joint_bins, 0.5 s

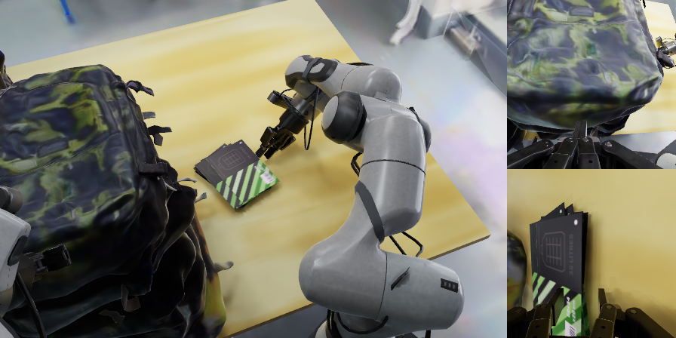R joints -59 76 21 -65 19 111 -48, 551 -584 41, 21 69 -70, -14 -68 -72, 42. L joints -19 -59 4 -149 -16 119 13, 336 98 624, 37 -42 -83, -49 -85 21, 0. Camera -77 119 1252, 41 -43 -81, -72 -69 0

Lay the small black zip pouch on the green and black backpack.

131 125 132 112 130 144 130 122 128 128 128 128 128 128 128 0
